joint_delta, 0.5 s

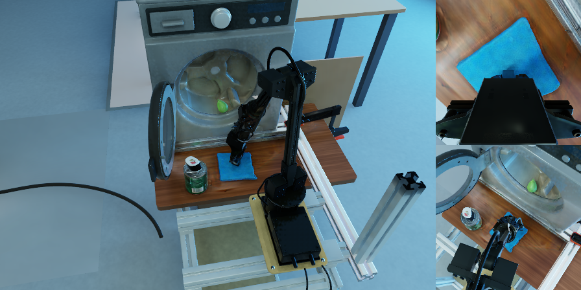R joints 18 7 55 18 21 -51, 204 74 48, 11 14 -98, 78 -62 0, 15. Camera -459 236 806, 69 -11 -72, -16 -99 0

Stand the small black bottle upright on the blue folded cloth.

R502534496512478489485
